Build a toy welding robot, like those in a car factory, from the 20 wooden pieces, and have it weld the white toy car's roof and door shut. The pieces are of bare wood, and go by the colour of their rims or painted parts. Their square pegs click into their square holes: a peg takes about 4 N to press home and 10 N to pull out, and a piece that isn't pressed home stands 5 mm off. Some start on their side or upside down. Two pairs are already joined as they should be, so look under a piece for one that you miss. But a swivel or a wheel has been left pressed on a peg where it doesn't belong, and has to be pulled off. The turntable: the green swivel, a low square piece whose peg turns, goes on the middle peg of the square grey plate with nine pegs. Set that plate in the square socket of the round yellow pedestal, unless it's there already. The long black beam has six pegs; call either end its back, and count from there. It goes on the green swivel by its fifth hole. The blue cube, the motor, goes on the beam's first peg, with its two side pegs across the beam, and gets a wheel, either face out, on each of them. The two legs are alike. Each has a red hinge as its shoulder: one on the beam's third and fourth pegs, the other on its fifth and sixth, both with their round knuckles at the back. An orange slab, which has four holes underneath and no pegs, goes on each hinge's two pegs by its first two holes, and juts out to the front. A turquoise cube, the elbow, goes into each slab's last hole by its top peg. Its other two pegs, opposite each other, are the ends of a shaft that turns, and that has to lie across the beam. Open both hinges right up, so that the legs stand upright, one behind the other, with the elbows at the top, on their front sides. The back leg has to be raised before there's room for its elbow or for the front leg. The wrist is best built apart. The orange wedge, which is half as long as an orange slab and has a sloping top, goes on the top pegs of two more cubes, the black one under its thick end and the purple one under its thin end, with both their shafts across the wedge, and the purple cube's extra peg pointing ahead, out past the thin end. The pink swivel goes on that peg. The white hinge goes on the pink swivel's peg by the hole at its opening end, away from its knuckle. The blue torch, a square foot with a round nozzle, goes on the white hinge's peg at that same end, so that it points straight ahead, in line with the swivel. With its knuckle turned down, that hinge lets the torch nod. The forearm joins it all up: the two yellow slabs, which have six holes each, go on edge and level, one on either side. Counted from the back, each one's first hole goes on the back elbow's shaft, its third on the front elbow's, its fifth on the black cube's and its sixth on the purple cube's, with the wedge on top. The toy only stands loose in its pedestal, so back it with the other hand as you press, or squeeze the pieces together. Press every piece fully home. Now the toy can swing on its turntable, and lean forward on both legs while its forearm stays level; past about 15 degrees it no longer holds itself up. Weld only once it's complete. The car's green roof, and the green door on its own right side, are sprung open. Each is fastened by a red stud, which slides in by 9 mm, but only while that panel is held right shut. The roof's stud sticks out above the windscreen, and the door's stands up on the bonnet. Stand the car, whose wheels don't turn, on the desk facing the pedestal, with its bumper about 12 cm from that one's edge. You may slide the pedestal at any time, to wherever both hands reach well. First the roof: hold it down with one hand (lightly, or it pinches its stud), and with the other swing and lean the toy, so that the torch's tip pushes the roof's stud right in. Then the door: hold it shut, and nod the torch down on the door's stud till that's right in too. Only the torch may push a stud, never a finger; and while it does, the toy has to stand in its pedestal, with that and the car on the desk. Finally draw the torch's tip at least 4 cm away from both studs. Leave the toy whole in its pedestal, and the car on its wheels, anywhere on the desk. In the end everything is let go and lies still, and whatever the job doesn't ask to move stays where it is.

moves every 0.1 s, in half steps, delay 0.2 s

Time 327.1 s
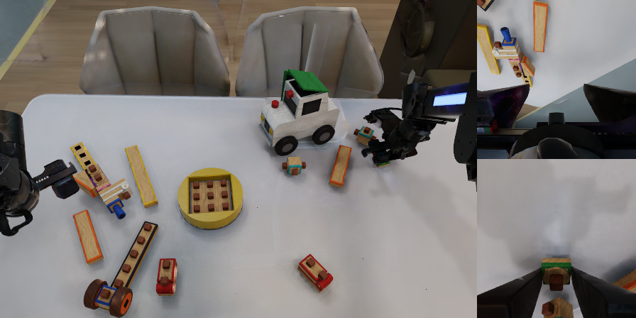C549 R589676402494597525403501475030 L411629339469586540421500439079

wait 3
R500484500
R498470500
R478456495
R459446492
R437456490
R427464488
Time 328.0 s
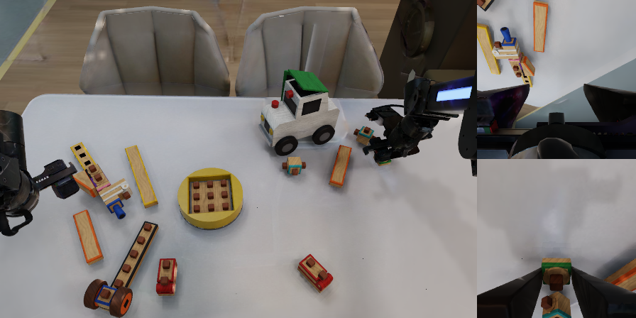C549 R588671400494597524403500475030 L411629339469586540421500439079

R431472487
R433474487
R433474489504506501490
R431474489504506501490
